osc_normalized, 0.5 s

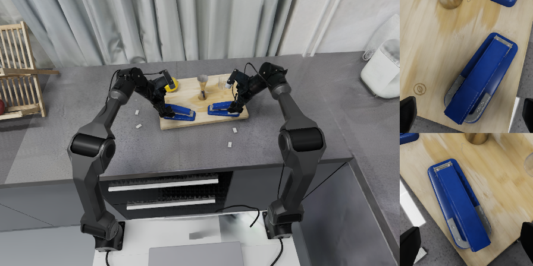R 430 -190 99, 31 36 -88, 86 -50 9, 100. L 431 81 96, 24 -41 -88, -93 -35 -10, 100. Camera -177 -13 781, 56 -3 -83, -7 -100 -1

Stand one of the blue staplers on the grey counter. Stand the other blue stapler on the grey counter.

[0.044, 0.083, -0.118, 0.007, 0.088, -0.028, -1.00, 0.028, -0.100, -0.114, 0.026, 0.058, 0.018, -1.00]
